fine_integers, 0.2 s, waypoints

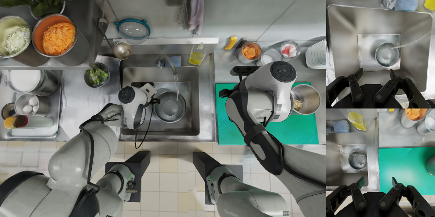R 456 -302 241, 0 1 -100, 0 -100 -1, 88. L 450 126 89, 8 -14 -99, -3 -99 13, 88. Camera 299 0 1018, 12 5 -99, 1 -100 -5
45609,-30213,24054,-31355,18,-20,8780,45027,12615,8901,30035,-298,1236,8773

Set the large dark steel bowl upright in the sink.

45612,-30210,24053,-31361,26,-14,8774,43388,13446,10646,30133,-2,1100,8777
